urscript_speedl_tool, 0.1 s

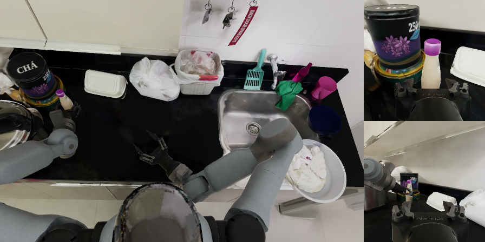R -76 922 379, -73 1 68, 68 -1 73, 74. L -428 1009 567, -28 50 82, 95 0 32, 77. Camera 1296, 9 89 45, 100 -10 0

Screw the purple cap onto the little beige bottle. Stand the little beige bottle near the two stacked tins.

speedl(in_tool([0.000, 0.000, 0.000, 0.00, 0.00, 0.00]), a=5) # right
rq_move(66) # right
speedl(in_tool([-0.022, 0.004, -0.073, 0.00, 0.00, 0.00]), a=5) # left
rq_move(61) # left
